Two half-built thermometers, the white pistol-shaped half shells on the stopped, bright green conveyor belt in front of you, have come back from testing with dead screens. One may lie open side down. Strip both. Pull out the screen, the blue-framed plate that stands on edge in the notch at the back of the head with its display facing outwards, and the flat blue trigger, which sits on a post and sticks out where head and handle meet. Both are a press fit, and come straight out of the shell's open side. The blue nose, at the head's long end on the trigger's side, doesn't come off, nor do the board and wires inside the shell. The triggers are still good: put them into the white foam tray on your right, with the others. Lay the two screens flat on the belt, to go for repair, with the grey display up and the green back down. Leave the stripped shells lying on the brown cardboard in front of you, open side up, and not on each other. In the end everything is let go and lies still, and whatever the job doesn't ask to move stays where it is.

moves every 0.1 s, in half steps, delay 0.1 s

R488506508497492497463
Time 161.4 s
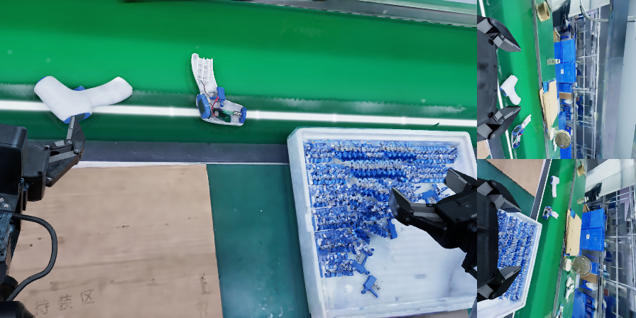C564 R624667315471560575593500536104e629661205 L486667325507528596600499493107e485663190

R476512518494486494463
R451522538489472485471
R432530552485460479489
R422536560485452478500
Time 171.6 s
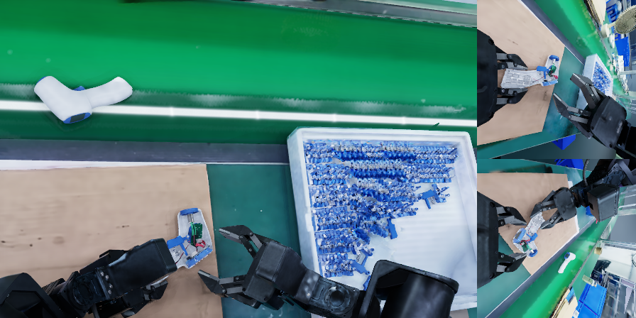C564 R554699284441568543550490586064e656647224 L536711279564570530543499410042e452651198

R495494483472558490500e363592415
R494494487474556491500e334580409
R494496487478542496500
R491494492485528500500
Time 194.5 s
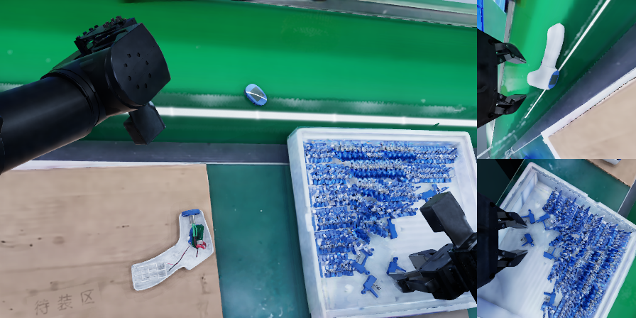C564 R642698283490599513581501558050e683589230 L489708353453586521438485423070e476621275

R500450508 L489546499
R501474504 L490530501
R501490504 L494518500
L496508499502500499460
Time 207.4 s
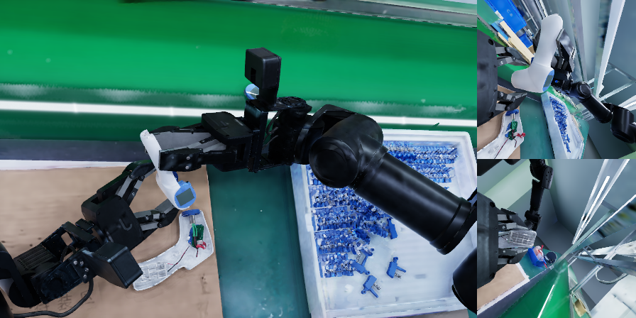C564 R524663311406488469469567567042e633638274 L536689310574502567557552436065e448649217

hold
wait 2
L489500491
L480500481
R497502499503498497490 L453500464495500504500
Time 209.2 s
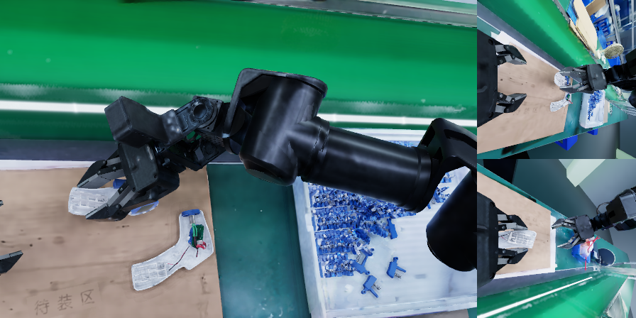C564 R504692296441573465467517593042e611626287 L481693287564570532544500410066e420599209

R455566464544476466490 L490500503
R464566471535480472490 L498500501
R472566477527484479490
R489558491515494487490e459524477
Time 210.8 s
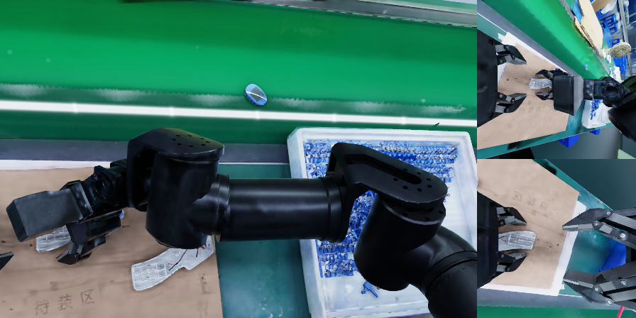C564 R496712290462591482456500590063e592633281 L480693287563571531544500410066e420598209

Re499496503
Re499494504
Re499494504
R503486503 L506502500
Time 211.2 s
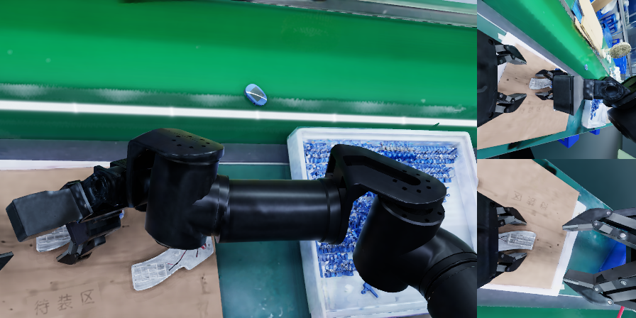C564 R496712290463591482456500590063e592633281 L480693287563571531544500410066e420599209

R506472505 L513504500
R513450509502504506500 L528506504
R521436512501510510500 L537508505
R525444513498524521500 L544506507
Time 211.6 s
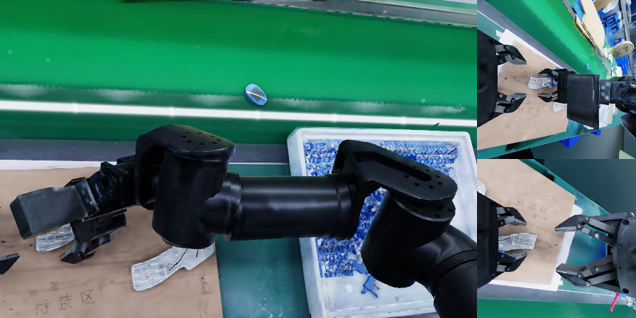C564 R498704290459590482459499591063e598635281 L483695287563572531544499410066e421602209

R524458511497538532500 L546506507
R534482500494548533500 L546506507
R536492493491554532500 L544506507
R534498489489558526500 L533504506
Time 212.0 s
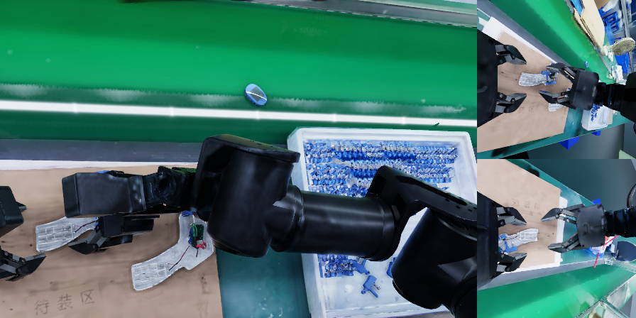C564 R503696294436577500492493599063e612644272 L492697288563572530544499410066e422608210

R534502489489560520500 L525500505
R532502488488562514500 L511500503
R534506487488564508500e479568364 L507498502
R529506485486564502500e449556367 L503498503
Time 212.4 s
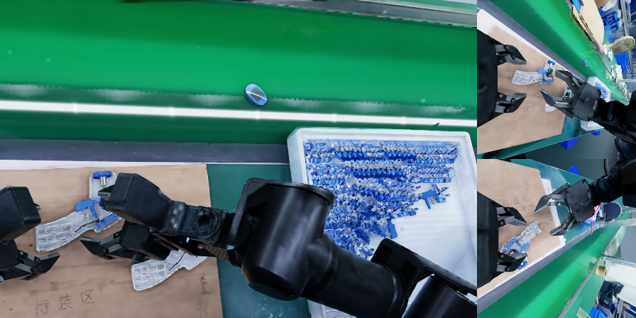C564 R511696296436571528538498593063e615658250 L494698288563571531544499410066e422611210

R526508482484562496500 L503498503
R523510487484558490500
R522510489485556486500
R514508490486540490500
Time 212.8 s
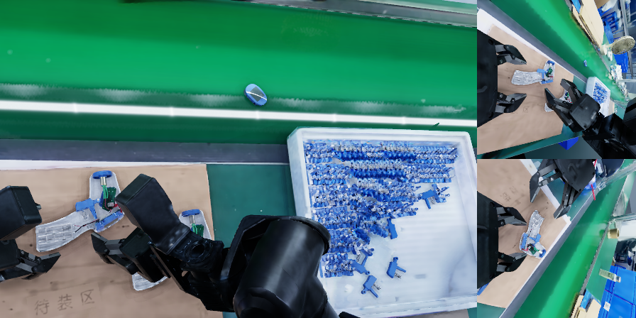C564 R516698293458579545574501567063e603665232 L494697288563571531544500410066e423611210

R520510502490532488500
R511504509498516494500
R502500508
R503500503
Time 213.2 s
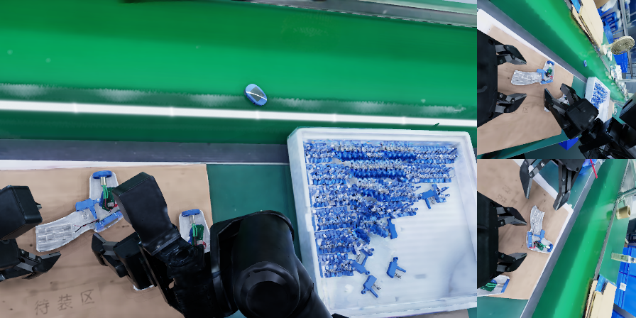C564 R518699293466582546581500559063e601664232 L494697289563571531544500410066e423612210

hold
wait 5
L503512501501502497500
L505522503
L509546503
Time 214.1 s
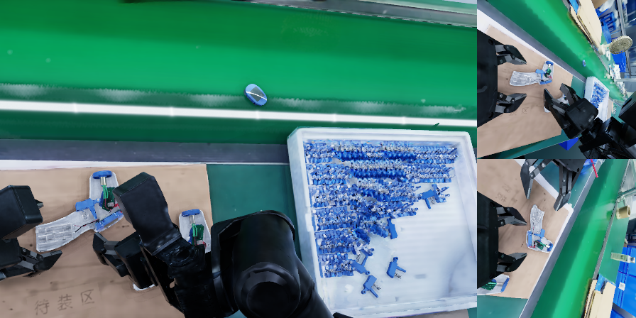C564 R518699293466582547581500559063e601664232 L495699290564570531543501410066e424615211

L516560505
L521554506497500497500
L519542507
L513526507
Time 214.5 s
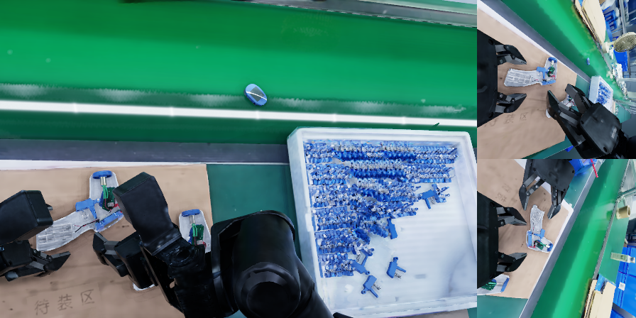C564 R518699293466582547581500559063e601664232 L499709291565570531543500410066e427623211

L509516503
L503508501500500500460
L499504498500500500460
L497502497498500501460
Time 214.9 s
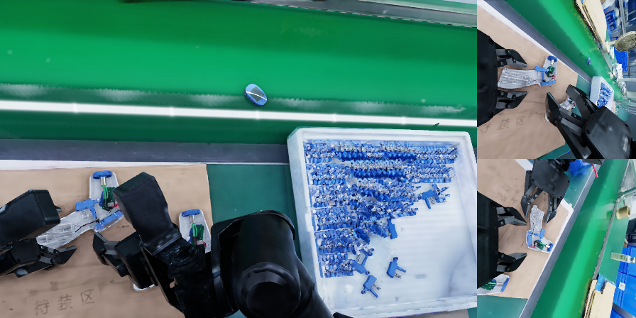C564 R518699293466582547581500559063e601664232 L500710292565569531543500410042e429626212

L497504497498500501460
L497504497500500500460
L497504497500500500460
L497502497
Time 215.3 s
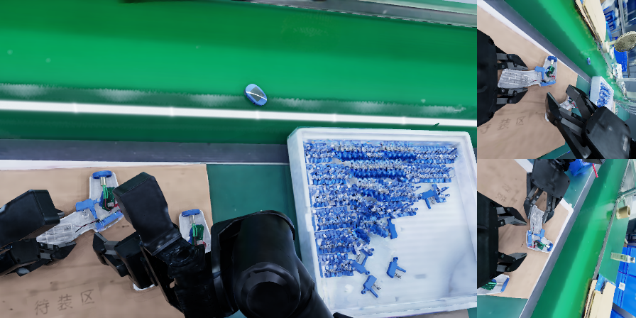C564 R518699293466582547581500559063e601664232 L500710292565569531543500410042e429626212

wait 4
R495508506498500501495
R491514511497500499495
R487526519
R478530524497498499500e508490552
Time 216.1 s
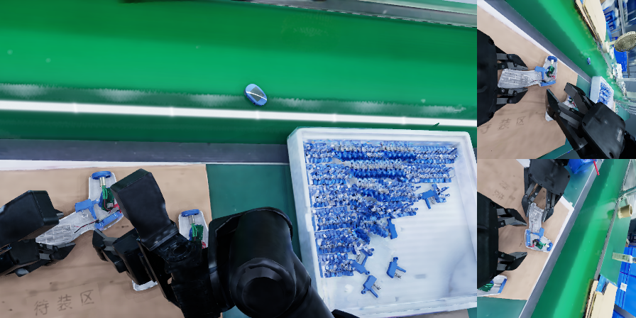C564 R517702296466582546581500559059e601664235 L500710292565569531543500410042e429626212

R484530522e513488557
R496528526
R493518513
R495512506
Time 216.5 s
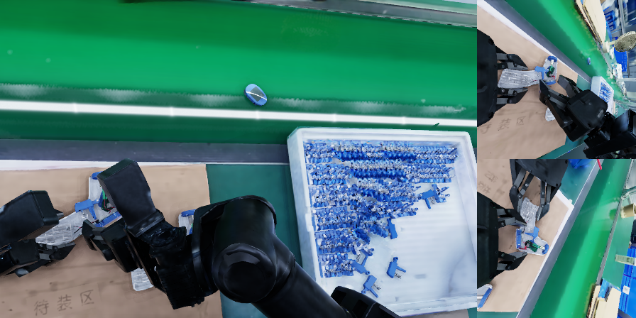C564 R514707299467583545580500559059e602662243 L500710292565569531543500410042e429626212

R499506503497500499460e510494524
R500502500497500499460e511494522
R504502505501500497460
R503502501502500499460
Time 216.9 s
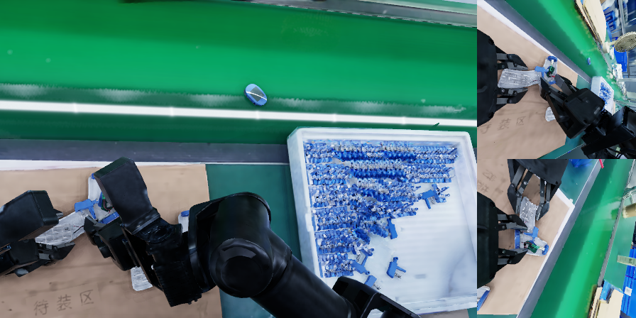C564 R513707299467583544580500560043e603661245 L500710292565569531543500410042e429626212

R503502501500500500460
R503502501500500500460
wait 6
R501498502
R501494502
R501480502
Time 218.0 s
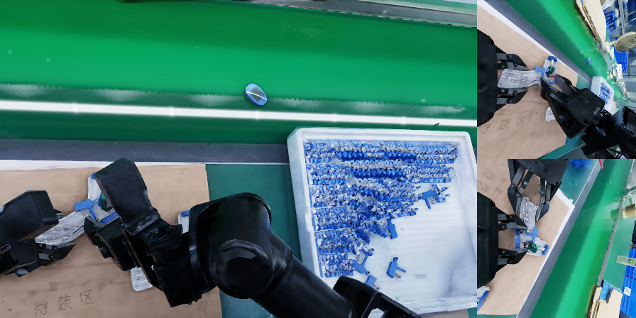C564 R513707299466583544580501560043e604661246 L500710292565569531543500410042e429626212

R501468502e505492524
R507460515500492494490e507482550
R515462527502482487490
R527470548501468477490
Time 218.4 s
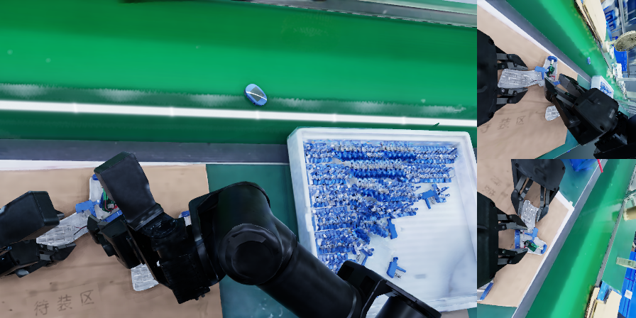C564 R515701301468585542576497565043e604657254 L500710292565569531543500410042e429626212

R537480558500458466490
R543482577501452464490e498402635
R540488576501448462490e503376639
R559494591507448456490
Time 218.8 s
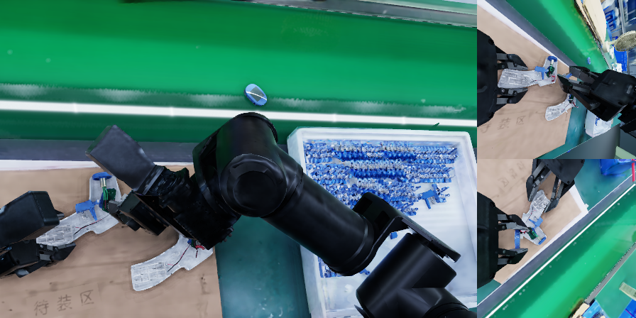C564 R523701310477593528547485587043e602642274 L500710292565569531543500410042e429626212

R556494587507446456490
R558494585507444454490
R558496587507444454490e457352557
R558498587507444454490e448376535
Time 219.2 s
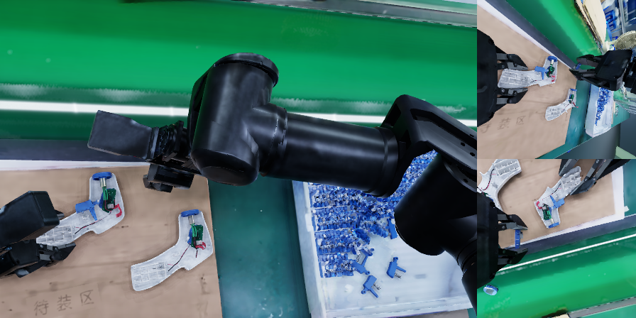C564 R535703326498598521498479598043e597615291 L500711292565569531543500410042e429626212

R563500587507444454490
R558506578503444455490
R556510575503446455490
R554524559499448456490
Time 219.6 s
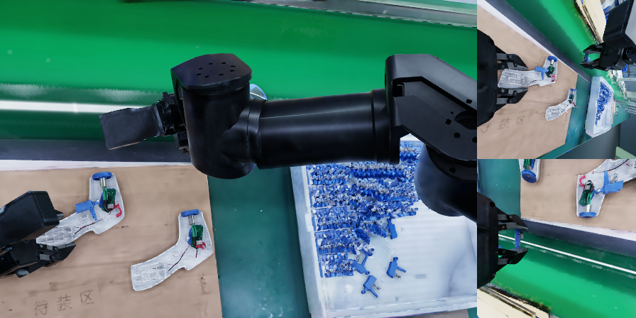C564 R546703343519594528453484587043e592606293 L500711292565569531543500410042e429626212

R553536551495450458490
R543546539496460468490
R534552529497470476490
R519556509496484487490
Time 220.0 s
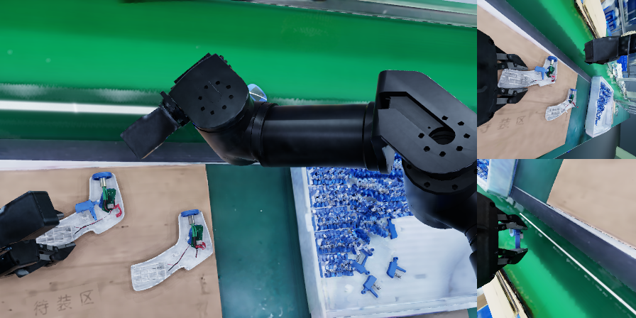C564 R553709352530589534429497570043e592613291 L500711292565569531543500410042e429626212

R506556494496496495490
R498542486
R497534482494502502490
R495516489496502501519
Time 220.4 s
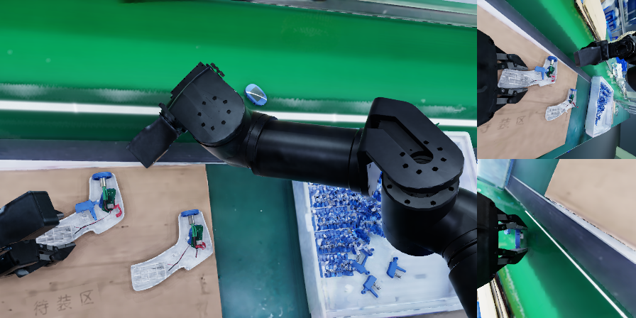C564 R555716353532588534428500569043e592623287 L500711292565569531543500410042e429626212

R495510489496502501519
R495508489499500503517
R496506493498498501505
R496506493
